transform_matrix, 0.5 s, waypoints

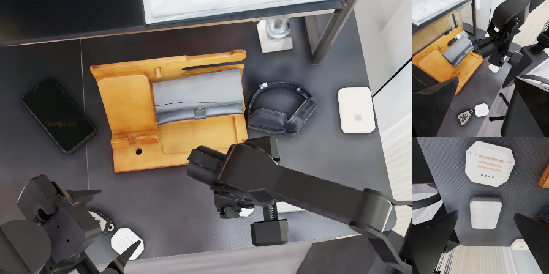R 198 -172 55, -2 -32 -95, 100 -9 1, 86. L 174 89 292, 37 -66 -65, -87 -50 2, 85. Camera 100 -26 961, 25 -4 -97, -17 -99 0
right matrix: 0.084 0.996 -0.022 0.198 0.942 -0.087 -0.323 -0.172 -0.324 0.006 -0.946 0.055; gripper: 0.086
left matrix: 0.337 -0.868 0.365 0.174 -0.558 -0.496 -0.665 0.089 0.758 0.020 -0.652 0.292; gripper: 0.085

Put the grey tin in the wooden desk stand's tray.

right matrix: 0.066 0.997 -0.033 0.199 0.939 -0.073 -0.336 -0.175 -0.338 -0.008 -0.941 0.048; gripper: 0.083
